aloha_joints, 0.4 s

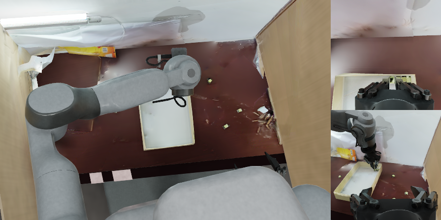R joints 9 -70 -146 140 6 29 10, 125 -219 222, 85 13 -51, 14 -99 -2, 89. L joints -6 -85 78 -76 -137 14 -67, 451 -85 23, 28 3 -96, -15 -99 -7, 14. Camera 123 16 1340, 16 -4 -99, -23 -97 0
[-0.112, -1.487, 1.366, -1.324, -2.399, 0.239, -1.175, 0.16, 0.166, -1.230, -2.557, 2.451, 0.104, 0.498, 0.170, 1.00]

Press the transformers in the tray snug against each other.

[-0.098, -1.487, 1.349, -1.325, -2.385, 0.247, -1.185, 0.17, 0.166, -1.230, -2.557, 2.451, 0.104, 0.498, 0.170, 1.00]
